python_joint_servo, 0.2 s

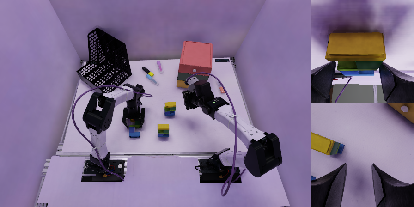R joints 25 72 52 -22 0 0, 314 -155 148, 68 32 -66, 43 -90 0, 43. L joints -27 113 75 -65 7 -27, 224 152 23, -25 0 -97, 2 -100 0, 74. Camera -185 8 952, 52 2 -86, 0 -100 -2
right.servo_j([0.438, 1.248, 0.909, -0.379, -0.001, 0.002])
right.gripper.move(0.043)
left.servo_j([-0.470, 1.974, 1.310, -1.132, 0.123, -0.464])
left.gripper.move(0.074)

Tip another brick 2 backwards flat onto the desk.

left.servo_j([-0.474, 1.930, 1.382, -1.244, 0.112, -0.470])
